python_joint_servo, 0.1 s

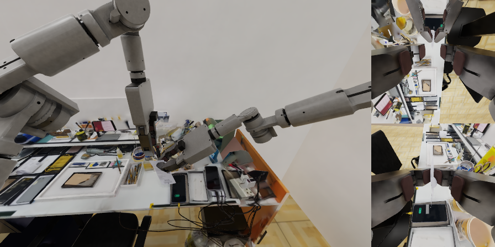R joints 17 75 133 83 18 31 -106, 478 129 174, -1 81 -59, 100 0 -1, 16. L joints -36 95 -7 -49 -117 115 25, 478 153 272, 0 -1 -100, -100 -2 0, 50. Torso joints 97. Base. Camera 53 1 635, 87 1 -49, 0 -100 -1
right.servo_j([0.302, 1.312, 2.317, 1.450, 0.315, 0.543, -1.853])
right.gripper.move(0.016)
left.servo_j([-0.622, 1.651, -0.119, -0.855, -2.047, 1.999, 0.441])
left.gripper.move(0.050)
torso.move(0.097)
base.move(0.000, 0.000, 0.000)

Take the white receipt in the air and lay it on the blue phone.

right.gripper.move(0.015)
left.servo_j([-0.640, 1.672, -0.119, -0.805, -2.050, 2.019, 0.464])
left.gripper.move(0.049)
base.move(0.000, 0.000, 0.001)
